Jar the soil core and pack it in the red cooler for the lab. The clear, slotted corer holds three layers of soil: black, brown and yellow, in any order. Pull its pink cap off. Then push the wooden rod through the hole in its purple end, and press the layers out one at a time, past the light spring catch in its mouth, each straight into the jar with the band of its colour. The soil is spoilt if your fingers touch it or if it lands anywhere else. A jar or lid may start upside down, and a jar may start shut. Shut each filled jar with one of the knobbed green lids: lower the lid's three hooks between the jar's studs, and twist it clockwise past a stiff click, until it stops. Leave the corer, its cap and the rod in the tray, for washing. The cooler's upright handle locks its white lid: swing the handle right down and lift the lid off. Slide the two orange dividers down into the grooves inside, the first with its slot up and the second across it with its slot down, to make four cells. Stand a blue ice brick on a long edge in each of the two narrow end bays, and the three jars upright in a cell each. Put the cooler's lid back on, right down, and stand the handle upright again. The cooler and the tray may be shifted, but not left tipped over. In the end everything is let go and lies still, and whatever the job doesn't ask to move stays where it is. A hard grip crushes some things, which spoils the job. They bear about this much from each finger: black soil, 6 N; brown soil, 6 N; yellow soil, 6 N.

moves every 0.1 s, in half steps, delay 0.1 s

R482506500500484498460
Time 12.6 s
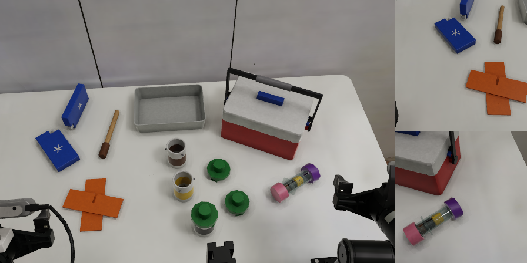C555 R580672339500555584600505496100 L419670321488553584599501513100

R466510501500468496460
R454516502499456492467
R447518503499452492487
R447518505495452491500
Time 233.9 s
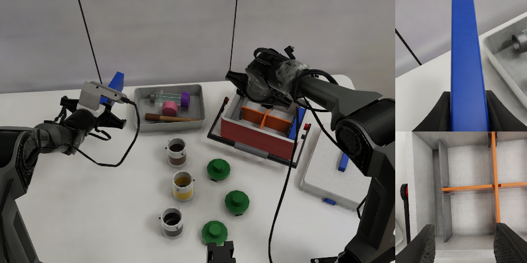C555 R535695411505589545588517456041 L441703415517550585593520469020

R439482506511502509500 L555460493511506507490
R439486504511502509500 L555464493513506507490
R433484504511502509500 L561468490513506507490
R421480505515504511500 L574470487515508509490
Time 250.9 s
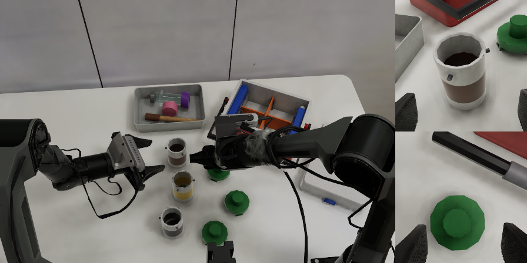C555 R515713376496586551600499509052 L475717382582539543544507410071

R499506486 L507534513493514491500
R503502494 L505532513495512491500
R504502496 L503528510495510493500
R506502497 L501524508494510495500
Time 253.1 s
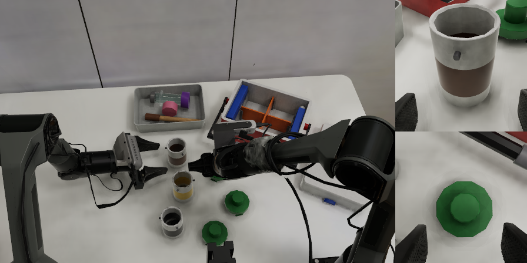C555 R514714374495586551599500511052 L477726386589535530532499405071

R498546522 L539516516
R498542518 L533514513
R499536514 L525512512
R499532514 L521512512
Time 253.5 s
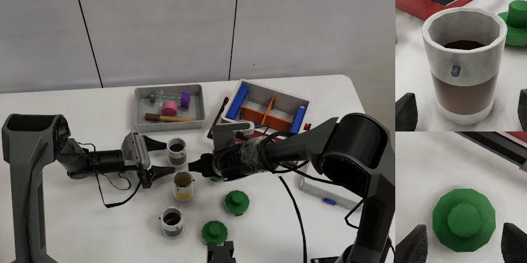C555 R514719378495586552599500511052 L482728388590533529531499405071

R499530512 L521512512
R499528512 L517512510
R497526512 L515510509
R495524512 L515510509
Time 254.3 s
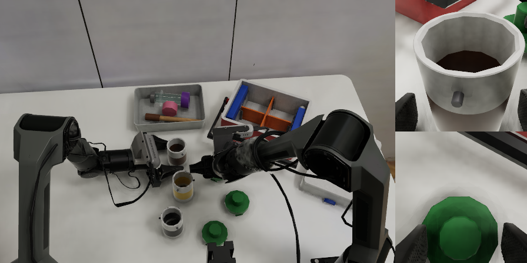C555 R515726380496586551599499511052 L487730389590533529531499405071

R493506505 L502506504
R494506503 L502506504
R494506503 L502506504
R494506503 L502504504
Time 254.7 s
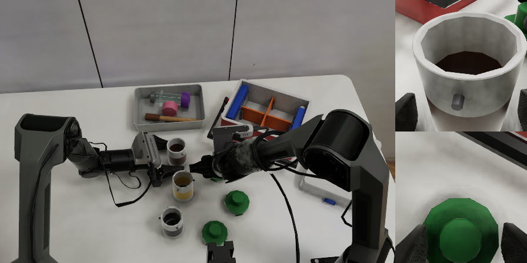C555 R515726380495586551599499511052 L487730390590534529531499405071

R494504503 L502504502
R496502502
hold
hold
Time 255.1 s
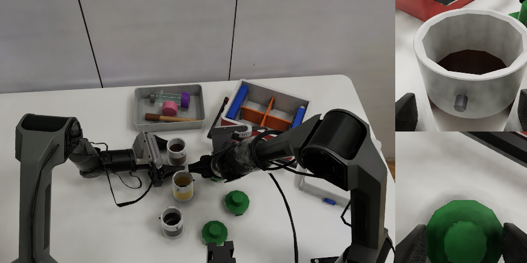C555 R514726381495586551599500511052 L488731390589535530532499405071

hold
R500500500500500500460 L500500500502500498460
R500500500500500500460 L500500500502500498460
R500500500500500500464 L500498500502500500460
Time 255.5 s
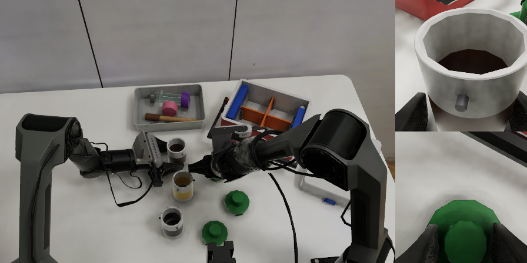C555 R514726381495586551599500511028 L488731390589535530532499405050

R500500500500500500474 L500498500500500498460
R500500500500500500474 L500498498500500498460
R500500500500500500474 L500498500500500500460
R498470502500496500490
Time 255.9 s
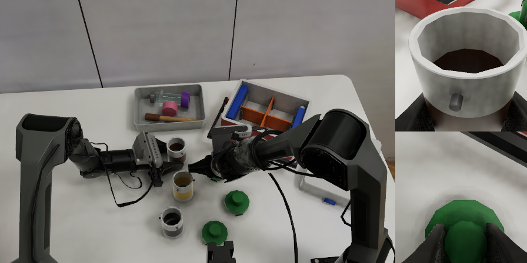C555 R514726381495586551599500511028 L488731390589535530532499405050

R496440502500494500490
R496440502500494500490
R496444504504482498490
R494454503507468495490
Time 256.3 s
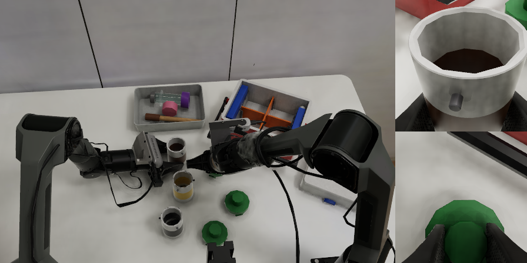C555 R512720381492586550599500516028 L488731390589535530532499405050

R489458505509456493490
R484460502509452495490
R482462498508450497490
R482462498508450497490
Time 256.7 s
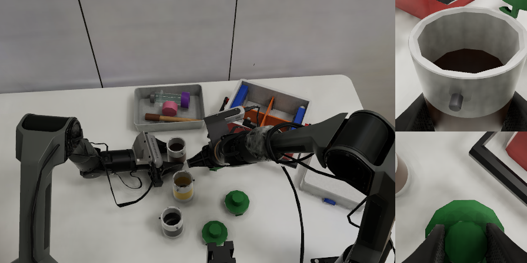C555 R510714382483585550592495540028 L488731390589535530532499405050

R480460498508450497490
R480460498508450497490
R480460498508450497490
R478458500508452499490
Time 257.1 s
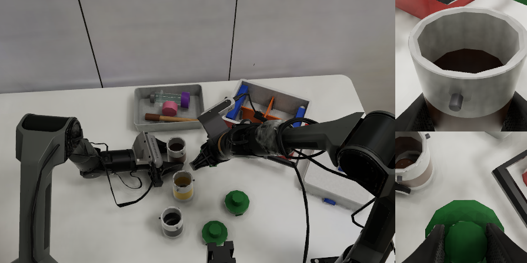C555 R508710382474584547579491560028 L488731390589535530532499405050

R476456502508454501490
R474454504510456501490
R472452503510456501490
R473452506512454501490
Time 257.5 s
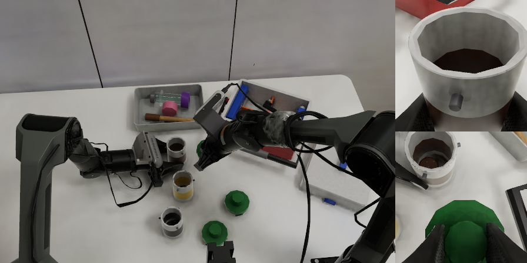C555 R505705382463584540558488580028 L488731390589535530532499405050

R474456504510452499490
R472460501508452499490
R466464501508450499490
R464474501508450499490
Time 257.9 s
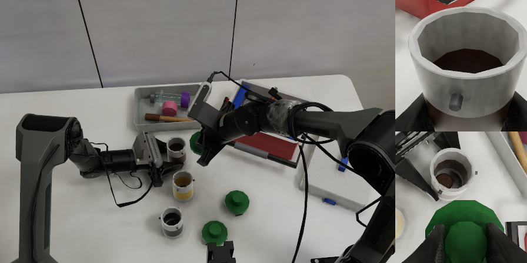C555 R500699384454583532535483592028 L488731390589535530532499405050

R462488500508450497490
R462498500506450497490
R464504501506450497490
R464506501506450497490
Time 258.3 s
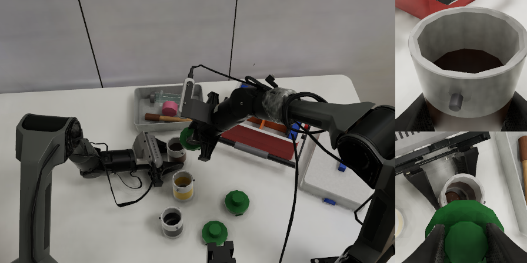C555 R495699385449583523511479597028 L488731390589535530532499405050

R464506499506450497490
R464506499506452497490
R474502496504466498490
R482506494500478500490
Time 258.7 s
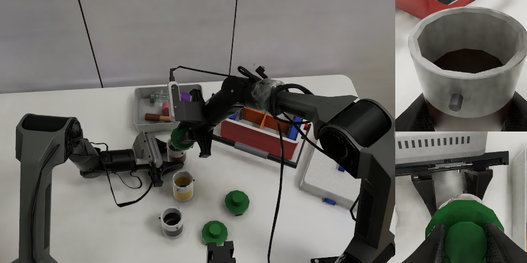C555 R489701386446584511481475595028 L488731390589535530532499405050

R488508495500486500490
R488510497500488500490
R488510497500488500490
R488510495500490502490
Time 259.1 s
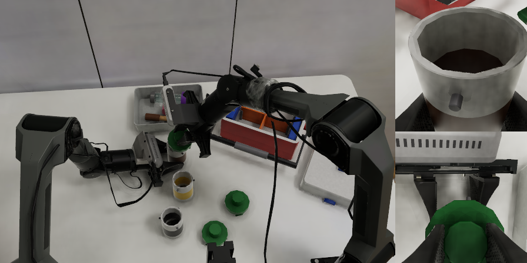C555 R488703386447584508475475594028 L488731390589535530532499405050

R488510495500490502490
R490506495498492502490
R492500497
R494494495
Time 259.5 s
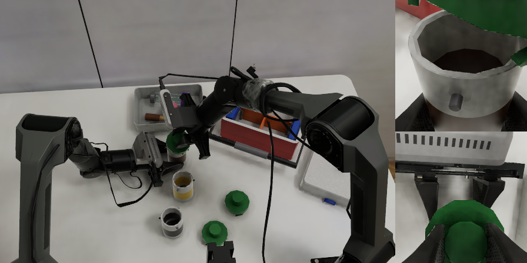C555 R487706386447584506471474592028 L488731390589535530532499405050

R496492496
R497494494
R496494496
R496494496
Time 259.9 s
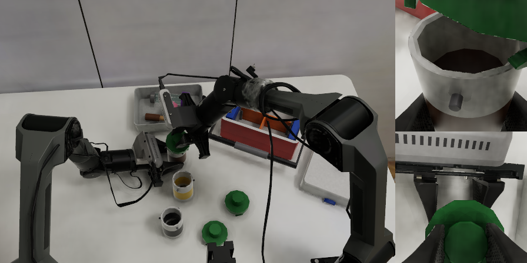C555 R487706386446584506470475592028 L488731390589535530532499405050

R498494498
hold
hold
hold
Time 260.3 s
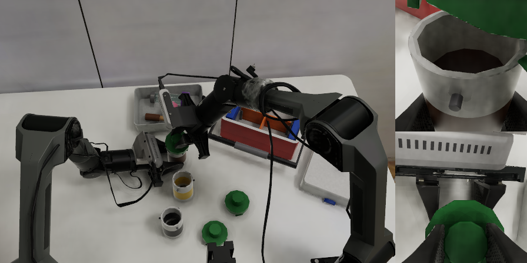C555 R487705386446584505470475592028 L488731390589535530532499405050

R500502500500500502490
R500506502500500504490
R500510500
R502520498
R502520498
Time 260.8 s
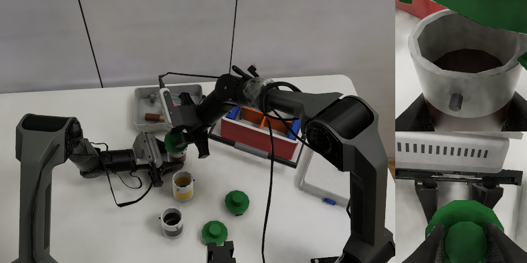C555 R486705386444583504470475592028 L488731390589535530532499405050

R502518500
R504514500
R504514500
R504514500
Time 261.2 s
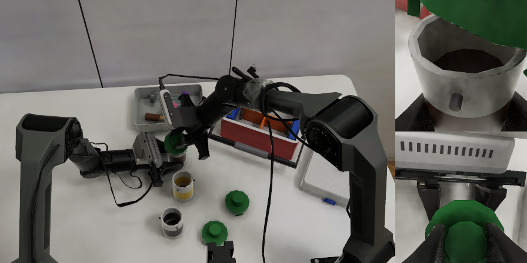C555 R486706385444583504470475592028 L488731390589535530532499405050

R502512502
R502510502
R502508500
R502504500
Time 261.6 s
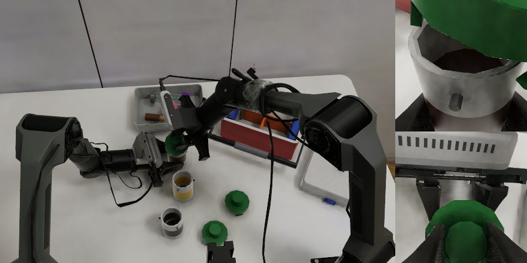C555 R486707385444583504470475592028 L488731390589535530532499405050

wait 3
R498500504
R497500508
R495500516
R492496521
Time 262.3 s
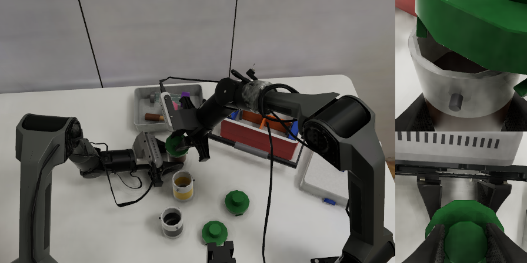C555 R486708386445583504471476592028 L488731390589535530532499405050

R492496521496498500490
R494496520492498497490
R495498516484498495490
R495500514481500492490
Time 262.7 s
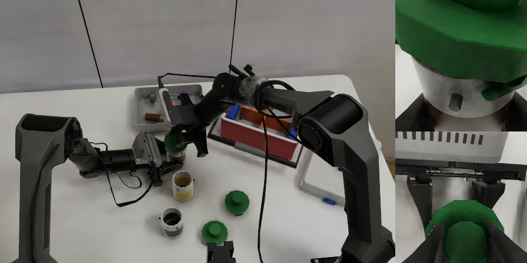C555 R485709389446584499469481593028 L487731391589535531533499406050

R497504510477500492490 L502500496
R499508506477500492490 L502500496
R500506504484500495490 L502500496
R502508500488500495490 L502500496
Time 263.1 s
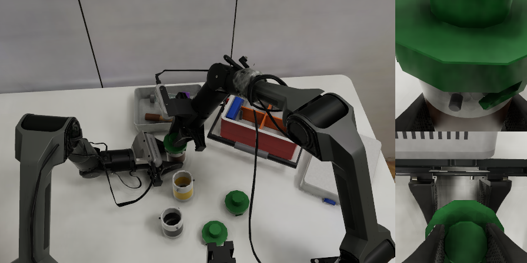C555 R485711390449585488469495595028 L487731391589535531533499406050

R502508496490500497490
R502506496492500497490
R502504498
hold
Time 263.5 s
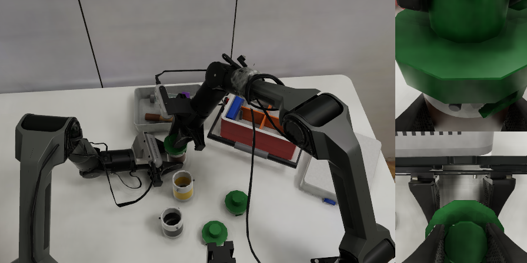C555 R485712390450585486470498595028 L487731390589535531533499406050

hold
hold
hold
hold
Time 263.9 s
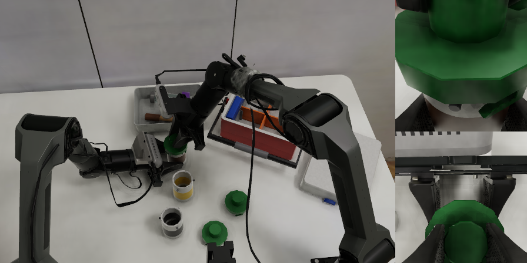C555 R485712389450585485470499595028 L487731390589535530533499406050

hold
R500502498498514500490
R498500498498530500490
R498502498498542500490
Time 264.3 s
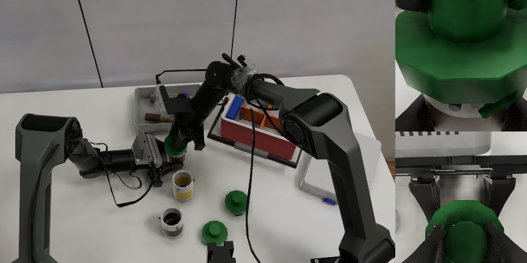C555 R485712389450585486473500596028 L487731390589535530533499405050

R498502500500548500490
R500502502500548500490
R500500502500550500490
R500500500500550500490
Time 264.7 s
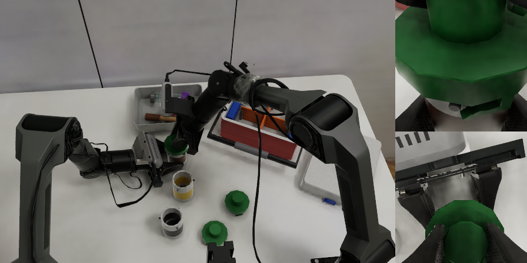C555 R485712390448585500501501600028 L488731390589535530532499405050

R500502502502550500490
R500500502502550502490
R500500502500550502490
R500500502500552502490
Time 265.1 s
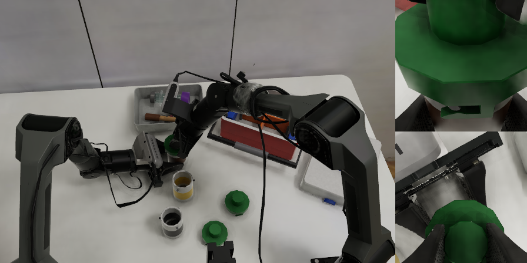C555 R485712390451586514527500596028 L488731390589535530532499405050

R500500502500552502490
R498500500500536502490
R500500500500518502490
R498500498500510504490
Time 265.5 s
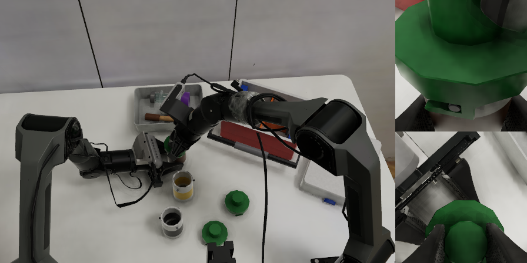C555 R485712390455586523544499590028 L487731390589535530532499405050

R498500498500510504490
R498500500500510504490
R498502500498510504490
R498500500497508506490
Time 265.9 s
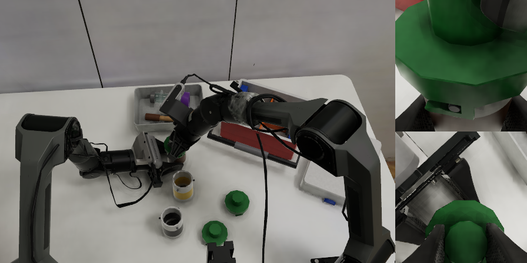C555 R485712390456586524544498590028 L487731390589535530532500405050

R498500500497508506490
R498500500498508504490 L500500502500498498522
R498500500498508504490 L500500502500500498522
R498500500498506504490 L500500502500500500518
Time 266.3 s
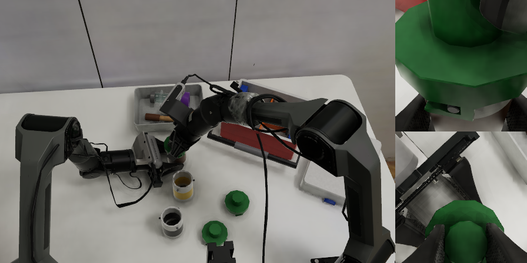C555 R485712390455586525549500587028 L488730390589534530532499405069

L498504502
L498506502
L498506502
L498506502
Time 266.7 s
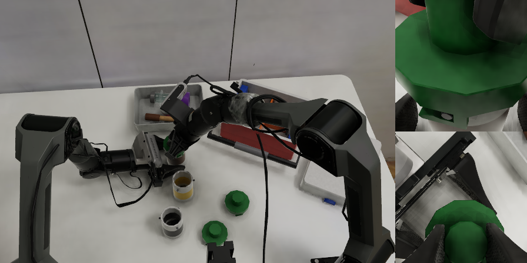C555 R485712390454585525549501587028 L488730390589533530532499405071

L478498494
L459490488
R502470498 L448484481
R504442498 L444480481
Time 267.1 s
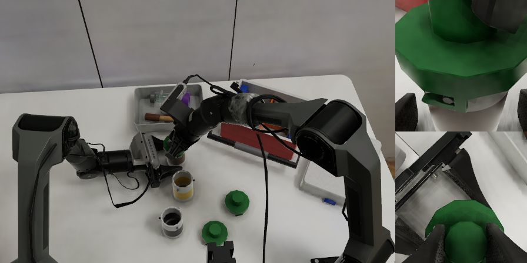C555 R485712390454586525548500588028 L485730389589535530532499405071

R504428498 L458480482
R509404511504508502490 L475482486
R516390522508514505490 L491488491
R522384524508518505490 L499490492
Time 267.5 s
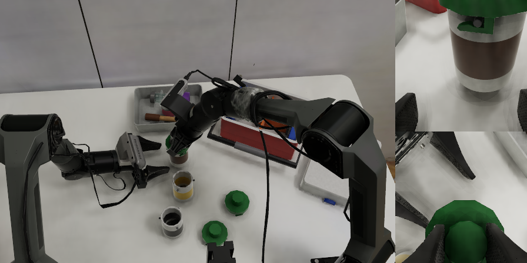C555 R487703388457588523550501587028 L478728388588535531533499406071

R518408522508514505490 L499492494
R531416529506516505490 L499492494
R545418534506518505490 L499492494
R559412540506522503490 L500492496
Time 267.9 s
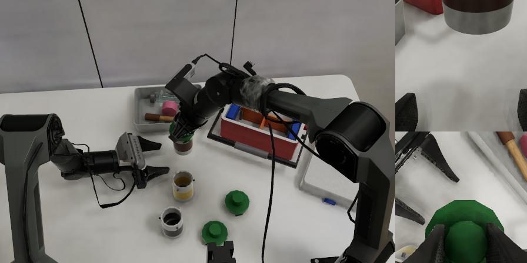C555 R492694391460588526556501583028 L478728387589535530532499405071

R543424534508516505490 L500496498
R549442537508516505490
R560458542508516505490
R576464547506520503490
